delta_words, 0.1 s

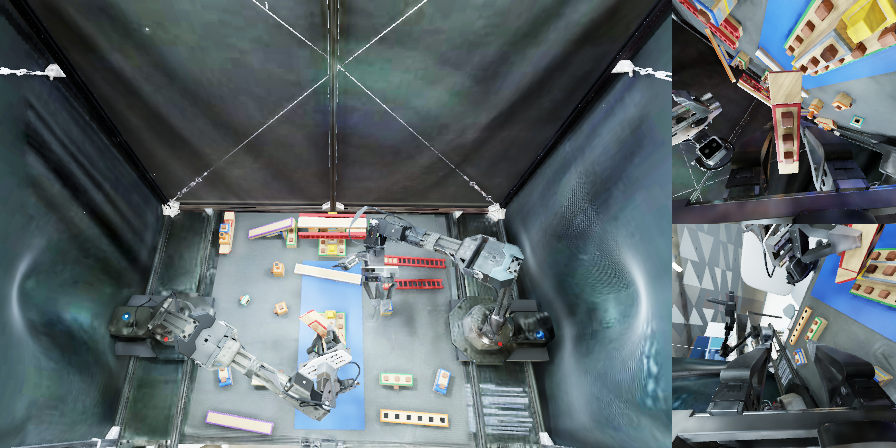R 126 1014 264, -1 34 -94, -33 89 33, 46. L -25 1080 216, 3 49 87, -76 57 -30, 31. Camera 1233, 1 89 45, 100 -1 0

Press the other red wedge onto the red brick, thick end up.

R right 8 down 5 near 1 tipaway 2 tipright 1 L left 13 down 28 near 29 tipnear 14 cw 7 tipleft 10 close 31
